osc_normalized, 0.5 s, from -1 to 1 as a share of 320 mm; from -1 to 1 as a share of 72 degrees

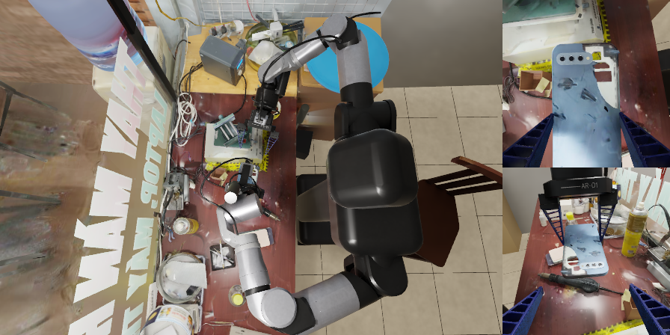R 308 -207 264, 26 91 -32, 96 -27 1, 100. L 338 -73 235, -8 -45 -89, -98 20 -2, 77. Camera 322 78 1220, 0 -22 -98, -100 2 0

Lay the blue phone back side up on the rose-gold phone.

[-0.008, -0.028, 0.007, -0.001, 0.002, -0.001, -0.93, -0.027, 0.372, -0.268, -0.011, 0.002, 0.162, 0.30]
